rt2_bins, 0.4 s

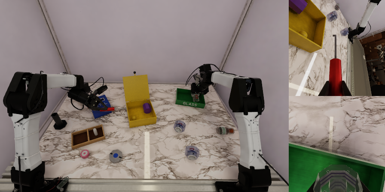R 584 -365 54, 49 5 -87, 4 -100 -3, 50. L 325 194 141, -26 -91 -32, -54 -14 83, 18. Camera -163 4 643, 76 -1 -65, 0 -100 2

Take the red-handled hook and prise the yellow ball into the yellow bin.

0 128 128 129 129 129 128 82 128 128 128 128 128 128 255
